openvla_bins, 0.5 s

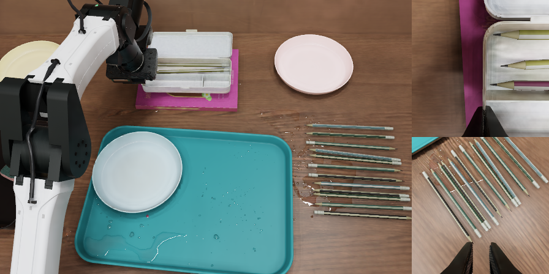R 400 58 606, -40 12 91, 65 -66 38, 15. L -146 -132 884, 8 25 97, 100 2 -9, 2. Camera 729, -4 -52 -85

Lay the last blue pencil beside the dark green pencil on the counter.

128 128 128 128 128 128 38 128 132 134 125 126 128 0
